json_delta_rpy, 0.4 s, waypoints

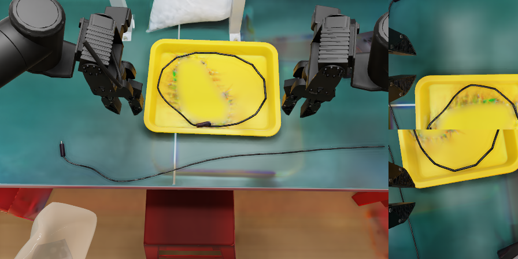R 475 -216 114, 0 0 -100, -19 -98 -1, 25. L 476 163 115, 0 -1 -100, -6 -100 1, 33. Camera 147 2 855, 35 2 -94, 1 -100 -1

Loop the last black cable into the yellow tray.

{"right": {"position": {"x": -19.4, "y": -25.2, "z": -2.3}, "rotation": {"roll": -0.4, "pitch": 0.2, "yaw": 30.1}, "grip": 0.24}, "left": {"position": {"x": -40.1, "y": 34.0, "z": 0.6}, "rotation": {"roll": 0.9, "pitch": -0.3, "yaw": -28.4}}}
